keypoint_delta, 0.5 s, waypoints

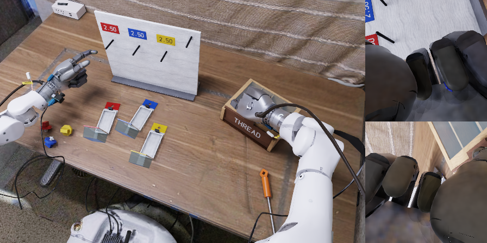R 214 757 541, 17 84 52, 65 30 -70, 59, tips -18 -133 239, -19 -200 239, 4 -138 136, 28 -137 128, 37 -151 114. L -314 728 726, 98 -16 8, 1 47 89, 95, tips -67 117 222, -70 226 219, -24 140 125, -1 144 121, 16 150 113. Camera 901, 0 84 55, 100 0 0

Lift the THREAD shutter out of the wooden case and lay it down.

R498512501532511485541478498
